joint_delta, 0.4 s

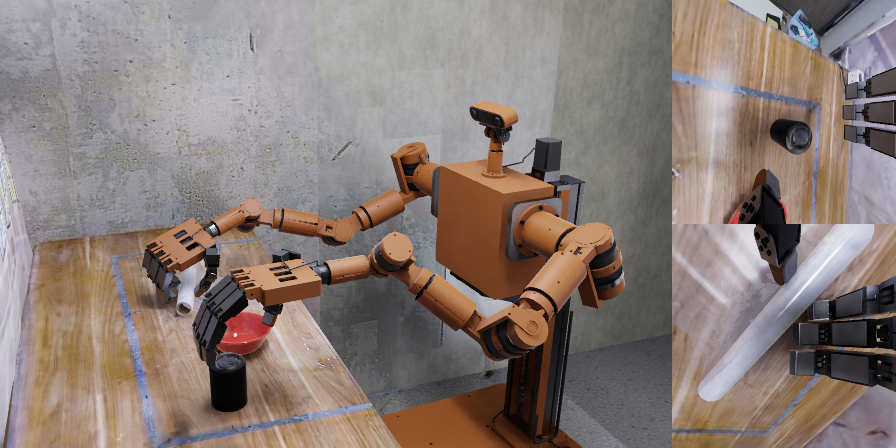R joints 161 -92 -64 -36 21 42 -72, 815 -318 29, -24 -33 -91, -83 55 2, 21, tips -137 -50 132, -147 -105 126, -98 -108 113, -70 -128 104. L joints -155 -72 -53 81 2 -51 138, 781 228 169, -10 -14 -98, 69 70 -17, 121, tips -132 38 143, -217 178 106, -191 209 105, -162 233 93. Torso joints 457. Base. Camera 1183 1525 899, -39 -86 -34, -91 41 0

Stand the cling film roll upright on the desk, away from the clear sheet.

R523502500501483514521498t500500500i500500500m500500500r500500500 Lt500500500i500500500m501499501r500500500 B500500500
